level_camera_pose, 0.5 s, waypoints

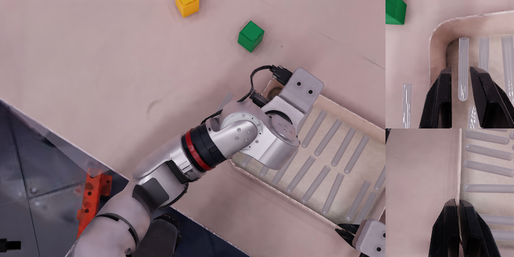R 234 880 70, -63 65 42, 46 -12 88, 4. L 139 882 273, 17 81 56, 83 19 -52, 19. Camera 922, 0 97 26, 100 0 0
R559720267437565542546488588004 L535720318517581556583519448019

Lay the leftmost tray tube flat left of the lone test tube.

R558720268437565542546487588000 L536722318517581557582520447018
